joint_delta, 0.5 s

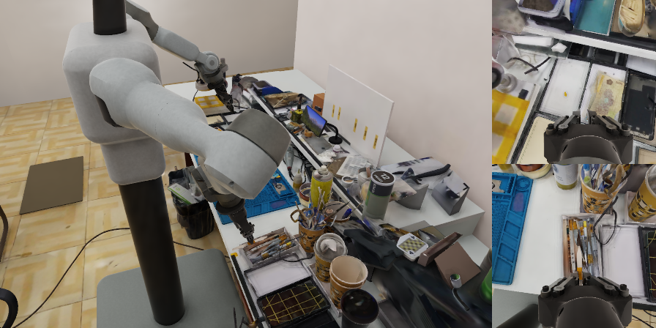R joints 34 24 -121 134 114 2 50, 269 -231 64, 30 5 -95, 15 -99 0, 9. L joints -14 -9 78 -82 -107 31 -16, 459 579 81, 41 12 -91, 28 -96 0, 15. Camera 21 -927 852, 26 78 -57, 95 -32 -1

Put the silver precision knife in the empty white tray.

R558339470462418365422492 L500500500500500500500501
